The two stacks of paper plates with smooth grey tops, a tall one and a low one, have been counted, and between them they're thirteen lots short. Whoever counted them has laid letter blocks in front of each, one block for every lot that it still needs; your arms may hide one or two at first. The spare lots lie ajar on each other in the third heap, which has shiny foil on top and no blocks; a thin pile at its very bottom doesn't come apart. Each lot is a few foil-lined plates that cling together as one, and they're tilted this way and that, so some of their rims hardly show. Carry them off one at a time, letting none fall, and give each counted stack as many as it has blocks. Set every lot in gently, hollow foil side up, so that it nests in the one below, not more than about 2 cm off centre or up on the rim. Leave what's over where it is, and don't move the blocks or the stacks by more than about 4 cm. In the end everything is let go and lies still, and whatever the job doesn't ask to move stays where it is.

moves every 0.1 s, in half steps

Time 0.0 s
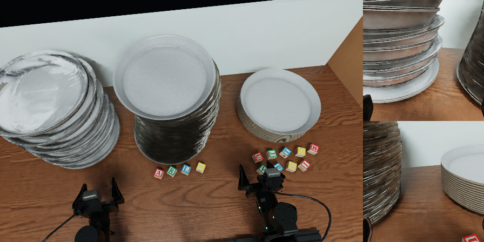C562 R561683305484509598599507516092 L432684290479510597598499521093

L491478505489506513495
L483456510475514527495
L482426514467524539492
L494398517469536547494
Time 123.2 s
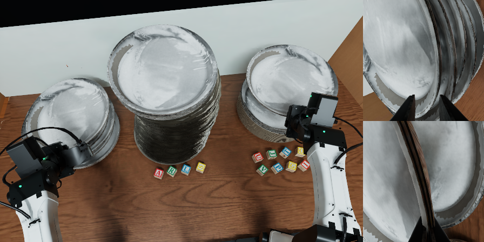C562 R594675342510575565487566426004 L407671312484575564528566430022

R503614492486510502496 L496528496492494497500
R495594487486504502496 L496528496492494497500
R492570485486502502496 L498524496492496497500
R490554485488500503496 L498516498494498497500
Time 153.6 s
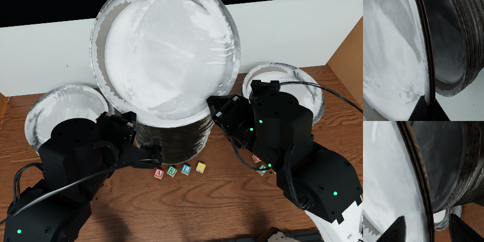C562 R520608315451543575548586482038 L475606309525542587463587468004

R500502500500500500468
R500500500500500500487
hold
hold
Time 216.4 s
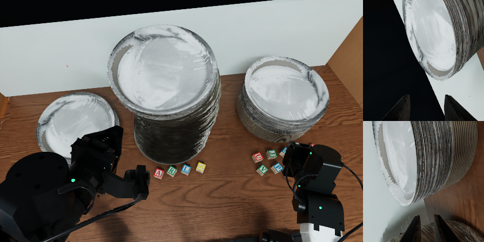C562 R586666313515557581487582445013 L471598294524542587463587469031

hold
hold
hold
hold
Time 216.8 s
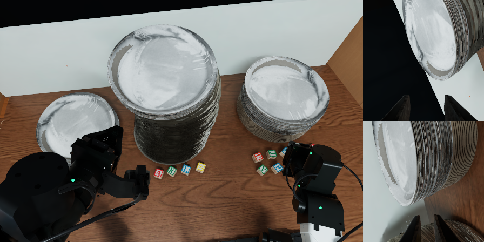C562 R586666313515557581487582445013 L471598294524542587463587469031

hold
hold
hold
hold
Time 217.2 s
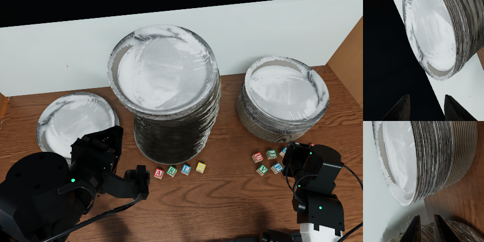C562 R586666313515557581487582445013 L471598294524542587463587469031

done
